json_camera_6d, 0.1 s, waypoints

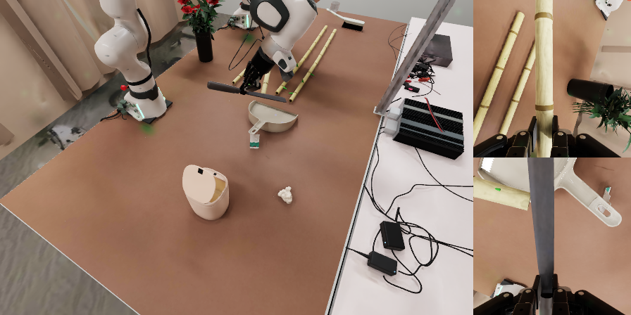R 25 -256 882, -48 49 73, 11 86 -50, 17. L 211 -681 1166, -71 34 62, -70 -45 -56, 21. Camera 770, -3 -61 -79
{"right": {"position": [0.025, -0.256, 0.882], "rotation": [0.869, 0.162, 0.468, 0.112, 0.856, -0.504], "gripper": 0.017}, "left": {"position": [0.211, -0.681, 1.166], "rotation": [-0.088, 0.826, -0.558, -0.698, -0.450, -0.557], "gripper": 0.021}}

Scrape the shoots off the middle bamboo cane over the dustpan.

{"right": {"position": [0.019, -0.224, 0.871], "rotation": [0.862, 0.141, 0.487, 0.140, 0.856, -0.497], "gripper": 0.000}, "left": {"position": [0.212, -0.681, 1.166], "rotation": [-0.085, 0.828, -0.555, -0.689, -0.451, -0.567], "gripper": 0.000}}
